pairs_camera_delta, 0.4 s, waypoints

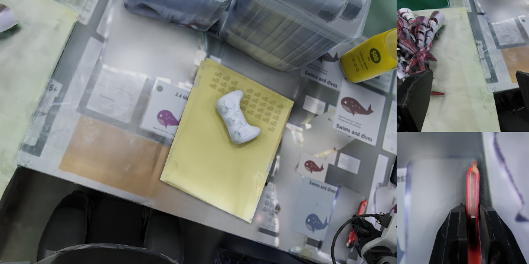R 366 201 785, 5 -44 90, 88 44 16, 14. L -359 12 430, 26 -58 77, 86 50 9, 80. Camera 704, 24 -15 -96

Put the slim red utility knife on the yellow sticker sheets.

R: position x=+7 y=-5 z=-43 rotation rx=-0.5 ry=-1.0 rz=-0.2 grip=-14 | L: position x=+0 y=+0 z=+0 rotation rx=+0.0 ry=+0.0 rz=+0.1
